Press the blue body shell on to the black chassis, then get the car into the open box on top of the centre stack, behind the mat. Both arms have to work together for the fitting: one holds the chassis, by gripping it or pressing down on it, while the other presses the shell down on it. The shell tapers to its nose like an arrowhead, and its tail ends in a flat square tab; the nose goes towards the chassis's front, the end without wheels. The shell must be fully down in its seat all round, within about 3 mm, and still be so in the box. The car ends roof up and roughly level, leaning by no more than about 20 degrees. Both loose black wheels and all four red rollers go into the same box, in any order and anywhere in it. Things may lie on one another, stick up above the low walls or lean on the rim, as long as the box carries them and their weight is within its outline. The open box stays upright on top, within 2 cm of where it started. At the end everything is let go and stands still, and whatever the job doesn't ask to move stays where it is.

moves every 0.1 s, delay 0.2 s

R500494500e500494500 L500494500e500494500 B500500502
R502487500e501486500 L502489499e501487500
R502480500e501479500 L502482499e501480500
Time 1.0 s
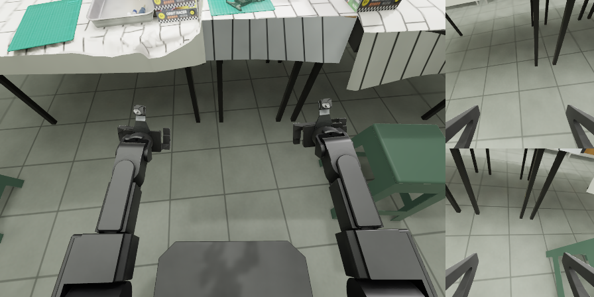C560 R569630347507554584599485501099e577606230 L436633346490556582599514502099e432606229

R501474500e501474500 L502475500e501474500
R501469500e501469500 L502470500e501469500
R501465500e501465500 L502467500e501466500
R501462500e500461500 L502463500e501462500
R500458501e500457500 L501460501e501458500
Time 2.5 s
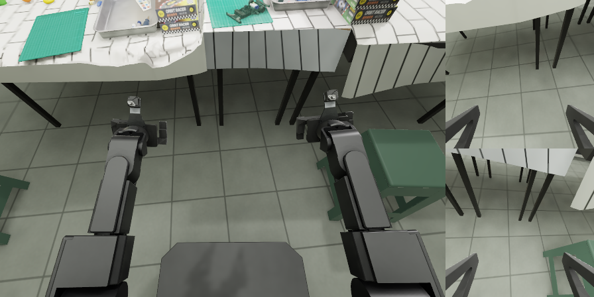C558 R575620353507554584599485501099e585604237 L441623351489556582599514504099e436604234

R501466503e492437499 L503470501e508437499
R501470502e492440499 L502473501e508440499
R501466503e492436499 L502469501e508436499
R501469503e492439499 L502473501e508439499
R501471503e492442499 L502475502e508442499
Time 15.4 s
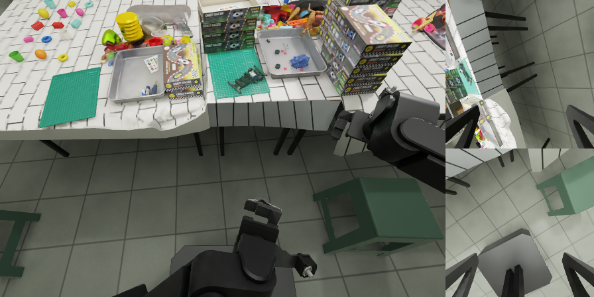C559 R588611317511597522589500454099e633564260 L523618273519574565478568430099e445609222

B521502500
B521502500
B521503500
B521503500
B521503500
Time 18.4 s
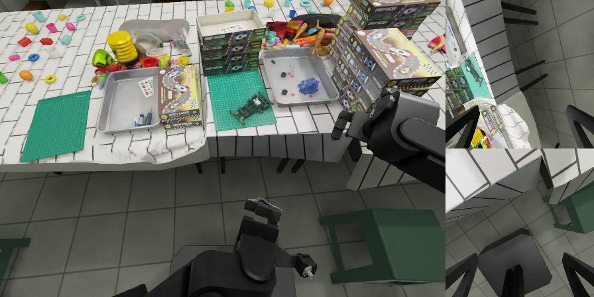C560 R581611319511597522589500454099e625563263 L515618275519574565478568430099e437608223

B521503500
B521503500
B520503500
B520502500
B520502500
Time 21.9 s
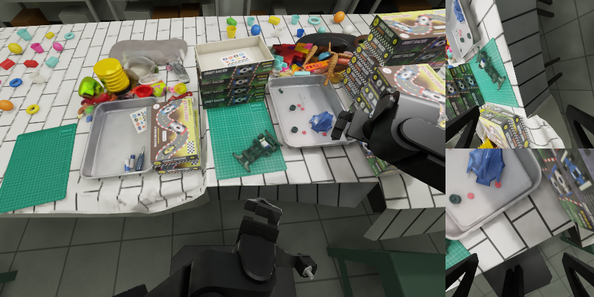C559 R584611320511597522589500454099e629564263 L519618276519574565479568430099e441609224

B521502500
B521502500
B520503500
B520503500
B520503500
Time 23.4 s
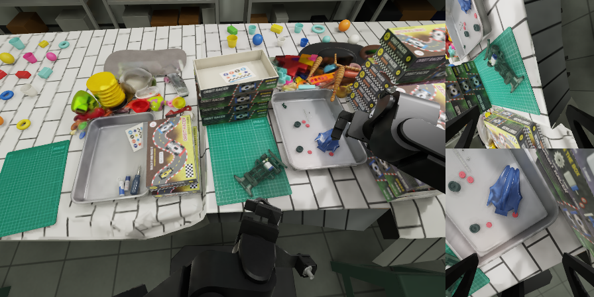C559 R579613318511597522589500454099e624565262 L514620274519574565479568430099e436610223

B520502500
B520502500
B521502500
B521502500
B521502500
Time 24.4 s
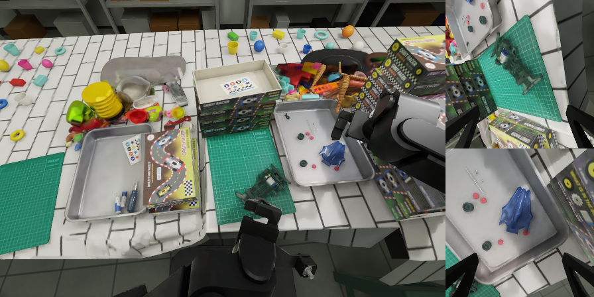C560 R581608318511597522588500453099e625561261 L515615274520574565478568430099e437606223

B521502500
B521502500
B520502500
B520502500
B520503500
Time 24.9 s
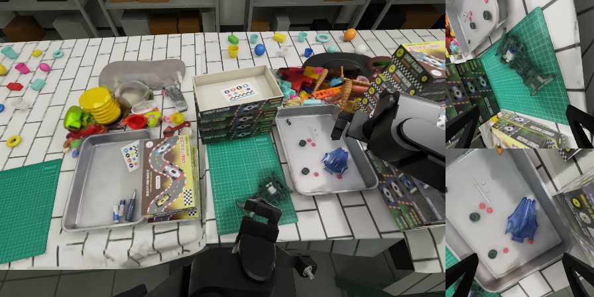C560 R582611317511597522589500454099e626563261 L516618273519574565478568430099e438608222

B521503500
B521503500
B516502500
B511502500
B506502500
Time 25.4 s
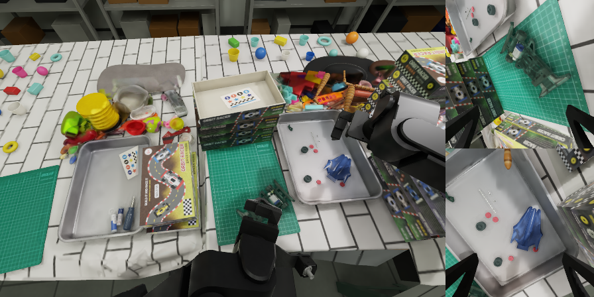C560 R584612318511597522589500454099e628565261 L518619274519574565478568430099e440610222

hold
hold
hold
R503507496500506500500 L502506497499499500460
R506514493500512500500 L503513495499499500460
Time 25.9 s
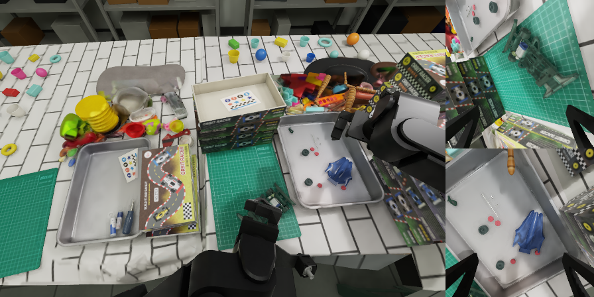C560 R584611317511597522588500453099e628565260 L518618273520574565478568430099e440609222

R508527488498516500493 L502520492500500501460
R511536485498520500493e486531482 L501526489499500503460e496498487
R509534489498514500500e485530480 L499527490498500503460e497498487
R503534490496508502500 L502523492497500501466
R505523497499504500500 L499518497499500502485
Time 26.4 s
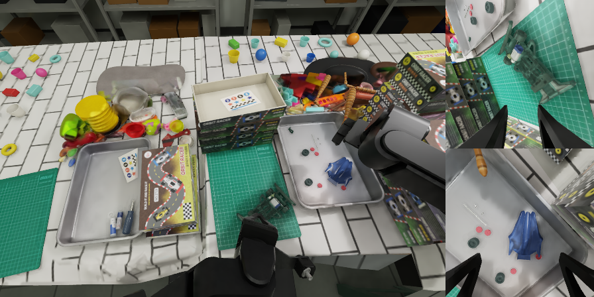C560 R587622313516597519574501433092e624572256 L520625271520573565480568430015e438609221

R504521498 L498516498
R501517495 L499512498
R500511495e499501499 L499509498
R502504498e502496502 L499505499
R503500500 L499504499
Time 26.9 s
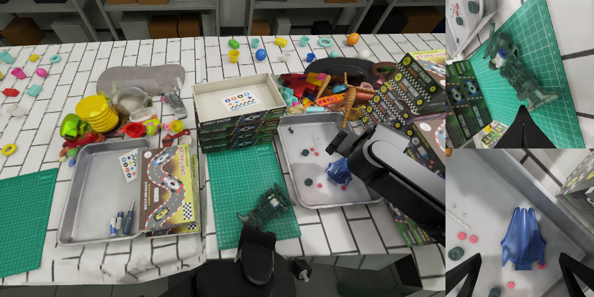C560 R587631312515597518572502431092e620581250 L520630271520574565480568429000e437608219

R504497502 L500502499
R504497502 L500502499
R504497502 L500502499
R504497502 L500501499
R504497502
R503498501
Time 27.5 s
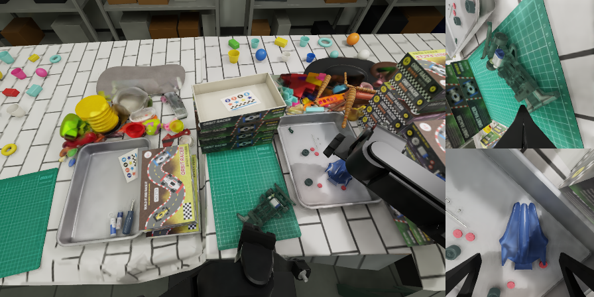C560 R587631312515597517572501431092e619581250 L520631271519574565480567429000e437608219

R502499500
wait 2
R502504500 L499503500
R502509500 L499507500
R502514498 L498511499
R500519494498502501500 L497513499
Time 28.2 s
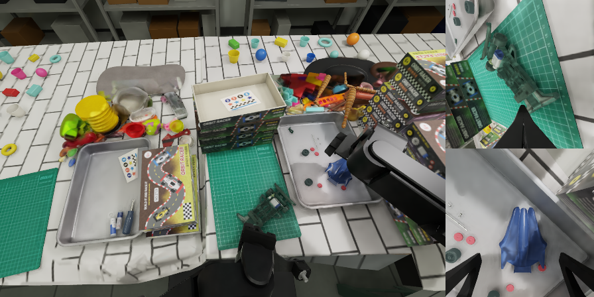C560 R589631314518596520573501431092e619581250 L520632271520574565480568429000e437608219

R495521492497502502500 L498512499
R494520492497501502500 L498511499
R493518491497501503500 L499508499
R492517490497501503500 L499506499
R492515490497501503500 L499504500
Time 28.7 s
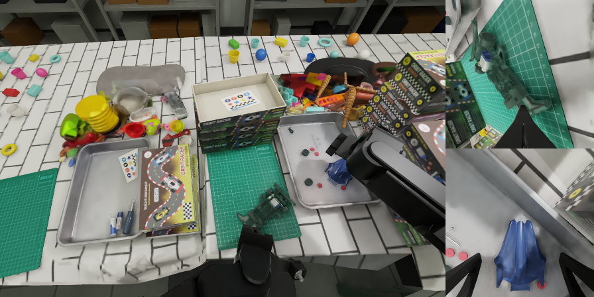C560 R591635315519596520572500431092e618583248 L520637271519574565480568429000e436608219

R492513490497501503500 L499503500
R491512490497501503500
R491512489497500502500
R491511490497500502500
R491511490497500503500
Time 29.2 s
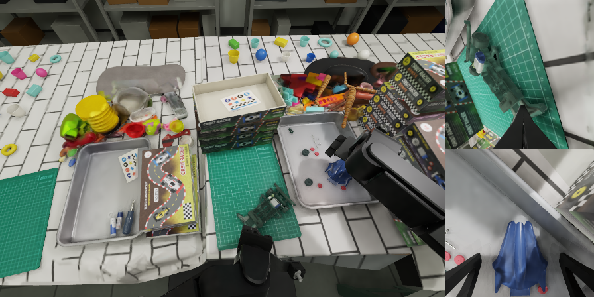C560 R592637315519596520572501430092e617585246 L520639271519574565479567429000e436608219

R491510490497500503500e492509493
R493509492497501502500
R496505495
R497503498
R496502498
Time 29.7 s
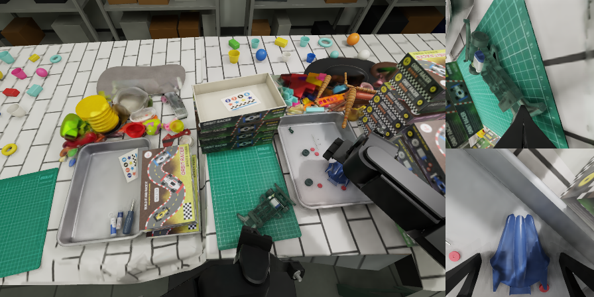C560 R590639313518597518571500430092e615586245 L519639271519574565479567429000e436608219

R497502498
R497501499
hold
hold
hold
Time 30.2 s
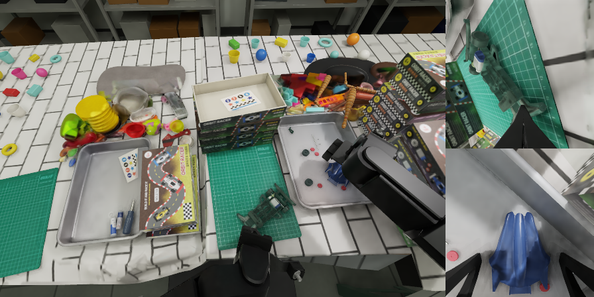C560 R590639312517597518571500430092e615587245 L519639271519574565479567429000e435608219

hold
R497502498 L499500501
R495504496 L499502502
R495503496500499500463 L499503503
R497502497500499500463 L499504502
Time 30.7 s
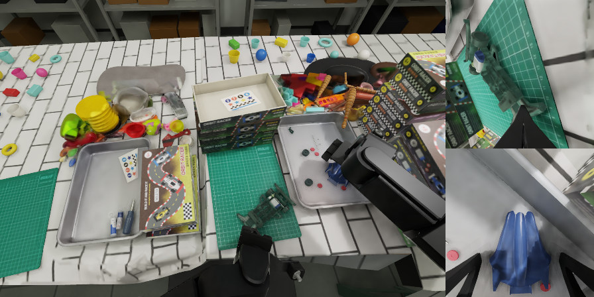C560 R589640312517597518571500430092e615587245 L519639271519574564479567429000e435608219

R497499500501498500477e498502498 L499503502
R497499498500499501484 L499503501
R497500497500500501485 L499503501
R497496501501498500485e500500500 L498503500
R496497499 L498503500
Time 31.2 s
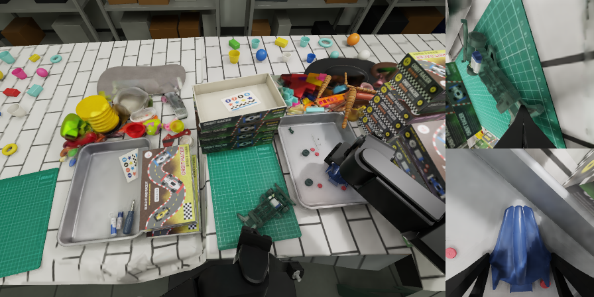C560 R589640312518597517571500429070e614587245 L520640271520574564480567429000e435608219

R497498500 L498503500
R496498500 L498503501
R497498500 L499502500
R497498500 L499503500
R497499500 L499502500
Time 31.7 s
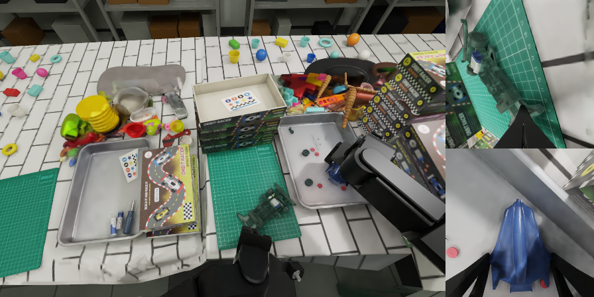C560 R589639312517597517571500430070e614587245 L520640271520574564480567429000e435608219

R497499500 L499502500
R498500499 L499502500
L499502500
L499502500
L499502500
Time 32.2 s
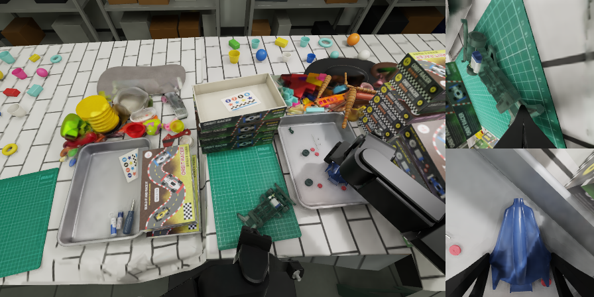C560 R588639312517597518571500430070e615587245 L520640271520574564480567429000e435608219

R499486500500499500490 L499502500
R499473500500497500490 L499502500
R499464505502482499490 L499502500
R500460512504471499490 L499502499
R500462507504468499490 L499502500
R503463506505468498490e535458504 L499502500
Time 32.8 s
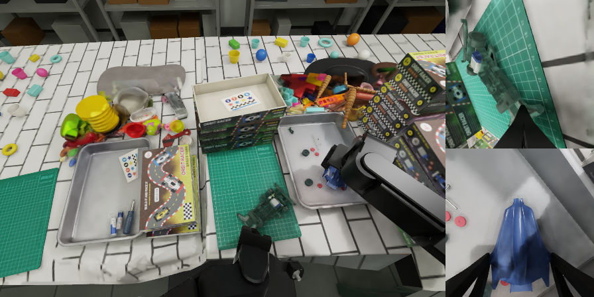C560 R581634307509598515586500448070e620582246 L520640271520574564480567429000e435608219

R498468502504468498490e531458507 L499502500
R497469503504467497490 L499502500
R488474503503468498490 L499502500
R484480498503468498490 L499502500
R482482497503468498490 L499502500
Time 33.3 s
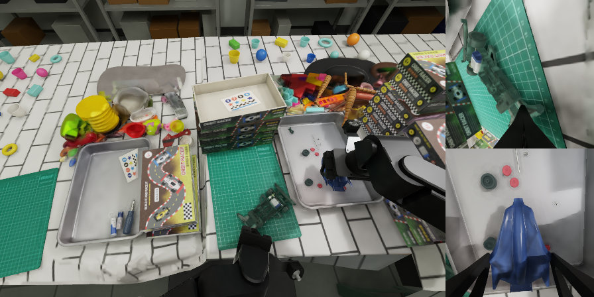C560 R573626303497599517600502506070e630570247 L520640271520574564480567429000e435608219

R484482497503468498490e511473516 L499502500
R484483499504468498490e509474519 L499502500
R485483499505468498490 L499502500
R484487497504469497490 L499502500
R484489499504469496490 L499502499
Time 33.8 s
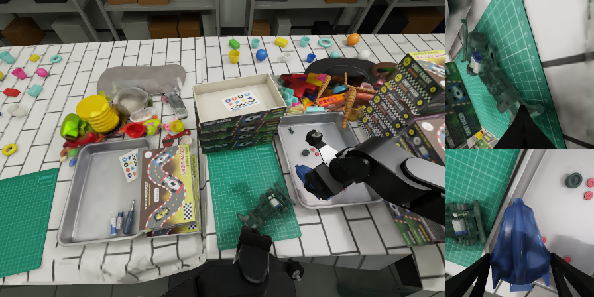C560 R557624295486598511578504563070e631564253 L520640271520574564480567429000e435608219

R481490501504469497490 L499502500
R478492501504469498490 L499502500
R479494500503469498490 L499502500
R482495502504469498490e487488534 L499502500
R484496506505470498490e486486536 L499502500
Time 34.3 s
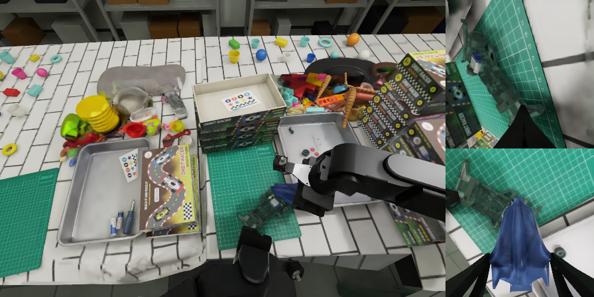C560 R543623286483599501528504596070e626564264 L520640271520574564480567429000e435608219

R488496507505469498490 L499502500
R491498508504470498490 L499502500
R494499510505470497490 L499502500
R496501513505471497490 L499502500
R495503513504472498490 L499502500
